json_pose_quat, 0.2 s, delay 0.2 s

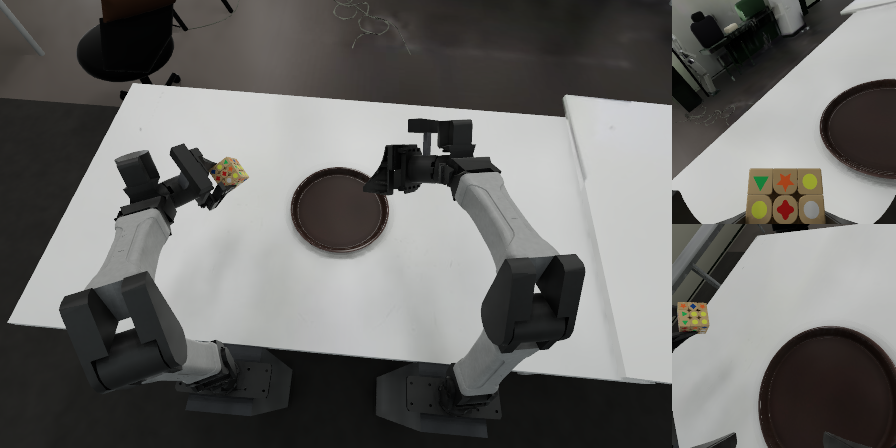R 413 -54 177, 33 80 -50, 56 -59 -58, 74. L 411 300 173, 75 -59 -31, -67 -64 -39, 52. Camera -22 20 820, 46 2 -89, 8 -100 2
{"right": {"position": [0.413, -0.054, 0.177], "rotation": [0.407, -0.845, -0.192, -0.288], "gripper": 0.074}, "left": {"position": [0.411, 0.300, 0.173], "rotation": [0.072, 0.692, -0.420, 0.583], "gripper": 0.052}}

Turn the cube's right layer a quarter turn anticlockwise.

{"right": {"position": [0.377, -0.026, 0.177], "rotation": [0.510, -0.827, -0.195, -0.133]}, "left": {"position": [0.397, 0.232, 0.165], "rotation": [0.130, 0.660, -0.469, 0.572], "gripper": 0.012}}
